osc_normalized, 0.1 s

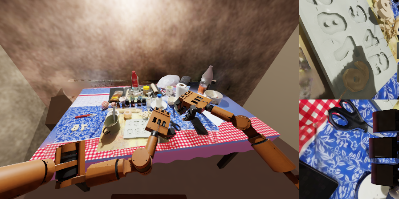R 594 -237 136, -13 -3 -99, -97 20 12, 43, tips -133 -54 130, -144 -102 127, -120 -130 127, -97 -155 115. L 534 -82 62, 6 13 -99, 87 48 11, 91, tips -132 49 137, -182 150 124, -159 180 122, -131 205 110. Base. Camera 82 -1 637, 82 0 -57, 0 -100 1

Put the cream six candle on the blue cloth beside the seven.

[0.000, 0.000, 0.000, 0.000, 0.000, 0.000, 0.28, 0.000, 0.000, 0.000, 0.000, 0.000, 0.000, 0.000, 0.000, 0.000, 0.000, 0.000, 0.000, 0.012, 0.021, -0.012, 0.023, 0.021, -0.009, -0.16, -0.003, 0.021, -0.014, 0.119, -0.104, 0.026, 0.116, -0.107, 0.029, 0.111, -0.111, 0.030, 0.000, 0.000, 0.000]
